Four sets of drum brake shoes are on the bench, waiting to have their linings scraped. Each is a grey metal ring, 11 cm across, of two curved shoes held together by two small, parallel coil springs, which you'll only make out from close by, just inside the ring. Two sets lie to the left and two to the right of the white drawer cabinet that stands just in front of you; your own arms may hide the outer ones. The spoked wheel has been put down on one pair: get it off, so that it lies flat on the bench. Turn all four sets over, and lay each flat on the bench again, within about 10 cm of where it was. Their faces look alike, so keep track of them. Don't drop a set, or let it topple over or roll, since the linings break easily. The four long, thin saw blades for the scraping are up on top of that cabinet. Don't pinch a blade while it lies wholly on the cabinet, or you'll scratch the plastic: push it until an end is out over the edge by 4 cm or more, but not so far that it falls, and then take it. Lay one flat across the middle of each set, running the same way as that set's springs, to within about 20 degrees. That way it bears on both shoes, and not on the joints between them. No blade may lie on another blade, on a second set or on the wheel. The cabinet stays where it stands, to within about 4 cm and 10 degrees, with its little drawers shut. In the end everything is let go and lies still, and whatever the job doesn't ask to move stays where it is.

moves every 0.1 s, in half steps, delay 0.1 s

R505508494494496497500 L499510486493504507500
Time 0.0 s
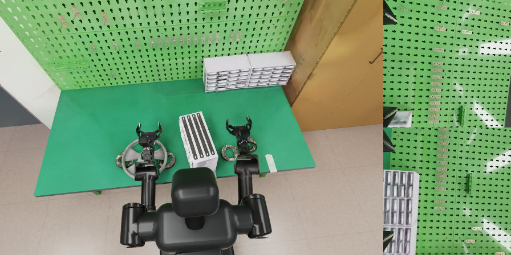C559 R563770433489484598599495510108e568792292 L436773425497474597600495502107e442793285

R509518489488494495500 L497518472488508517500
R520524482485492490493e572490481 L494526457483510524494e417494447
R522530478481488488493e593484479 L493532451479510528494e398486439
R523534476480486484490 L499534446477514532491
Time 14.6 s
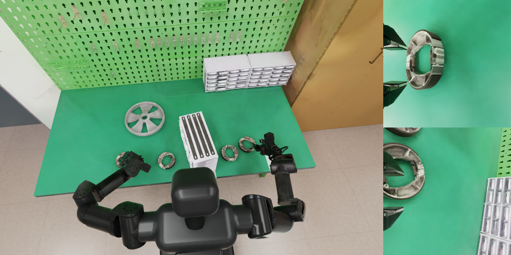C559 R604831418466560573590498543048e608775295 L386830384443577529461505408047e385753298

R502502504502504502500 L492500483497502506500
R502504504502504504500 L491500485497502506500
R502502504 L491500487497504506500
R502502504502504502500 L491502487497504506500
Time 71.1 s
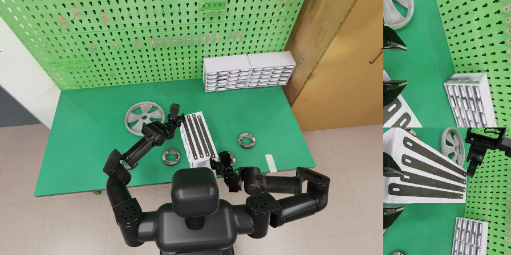C559 R531784372470550581593498536046e628734309 L477787446516550585597509477045e415750333

R502502482500506502500
R500504482498506502500
R500502484500506502500
R497502486
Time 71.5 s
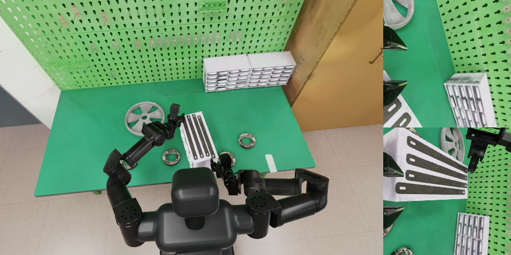C559 R532785369474550583595498531046e628735309 L477787446516550585597509477045e415750333

R497502490
R496500496
hold
hold
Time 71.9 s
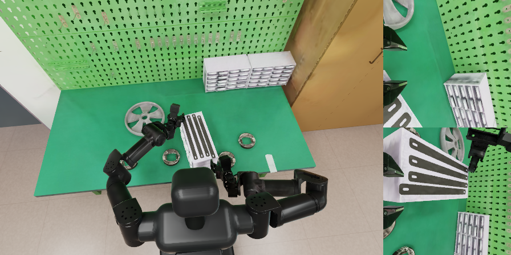C559 R532785367474550583595499530046e628735309 L477787446516550585597509477045e415750333

R490496515496492502500
R483494532492480501500
R484484561494474497500
R482482575494470495500
R480480582496474498500
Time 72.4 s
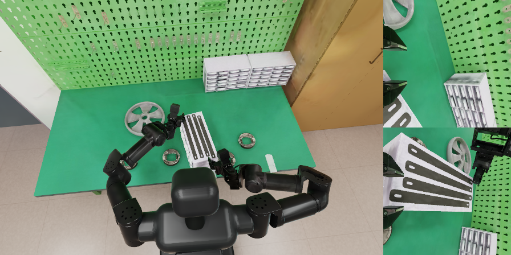C559 R527786373461556573589502546046e628732311 L477787446516550585597509477045e415750333

R478480582498480498500
R474484578498482498500
R472488578500486500500
R474490578500490500500
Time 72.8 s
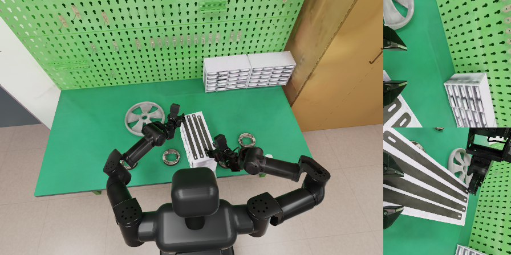C559 R522784388451560564580502560046e625729318 L477787446516550585597509477045e415750333

R472494574500492498500
R481492552e475512532
R481494550500496500500e475514530
R476500560498492500500
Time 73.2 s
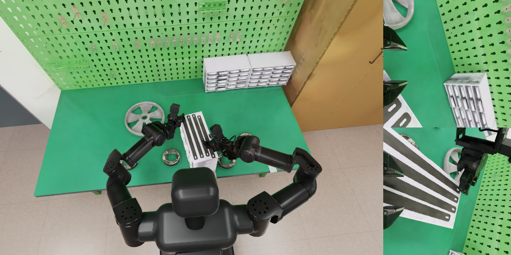C559 R518784400448561561577502564046e619731327 L477787446516550585597509477045e415750333

R473496572500490500500
R483492551
R483492553500492500500
R476496562496484498500
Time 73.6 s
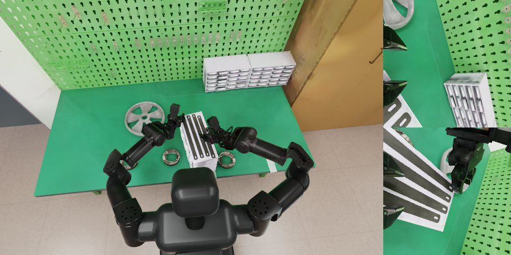C559 R514785411445562556573502569046e612732334 L477787446516550585597509477045e415750333

R474494574496482498500
R485494551498490498500
R487496551498486498500
R478498560494476497500
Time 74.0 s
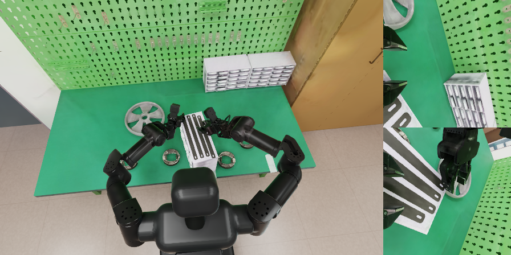C559 R509785422440564547564504577046e604730342 L477787446516550585597509477045e415750333

R481496564496480498500
R479494564496478498500e430494539
R479500568492474497500
R480494554494484499500
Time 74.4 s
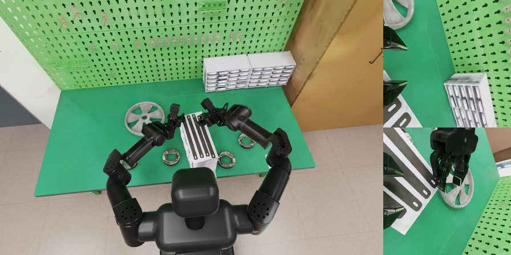C559 R505785433433567532548507587046e592728349 L477787446516550585597509477045e415750333

R490504539
R493520529
R494522516
R496516504
